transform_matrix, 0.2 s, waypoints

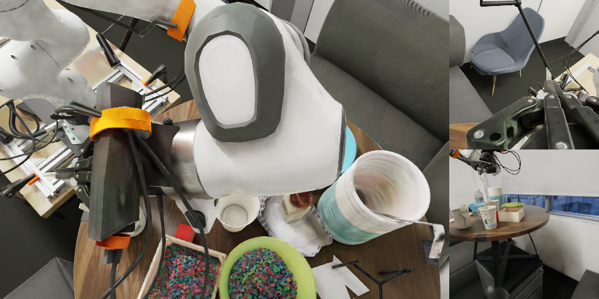R 406 -122 281, -73 -56 -39, -68 68 27, 1. Camera 660 -93 651, -30 34 -89, 74 67 1
matrix: -0.117 -0.677 -0.727 0.406 -0.462 0.685 -0.563 -0.122 0.879 0.270 -0.393 0.281; gripper: 0.001

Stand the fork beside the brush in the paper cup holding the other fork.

matrix: -0.115 -0.660 -0.742 0.402 -0.428 0.708 -0.563 -0.124 0.897 0.253 -0.364 0.194; gripper: 0.000
